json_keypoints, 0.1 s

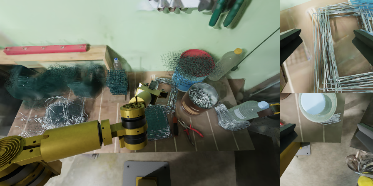R 425 -458 214, 0 1 -100, 4 -100 -1, 91. L 607 -28 91, 58 -25 -78, -40 -92 0, 78. Camera 309 41 663, 42 2 -91, 1 -100 -2
{"right": {"points": [424.9, -459.5, 333.7, 422.6, -402.9, 214.3, 427.2, -513.8, 213.2]}, "left": {"points": [537.7, 2.1, 184.0, 587.0, -73.5, 90.9, 626.5, 16.6, 90.6]}}

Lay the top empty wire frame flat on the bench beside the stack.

{"right": {"points": [425.0, -459.5, 333.7, 422.6, -402.9, 214.3, 427.3, -513.8, 213.2]}, "left": {"points": [539.1, 5.2, 182.4, 588.5, -70.9, 89.3, 628.4, 21.0, 89.3]}}
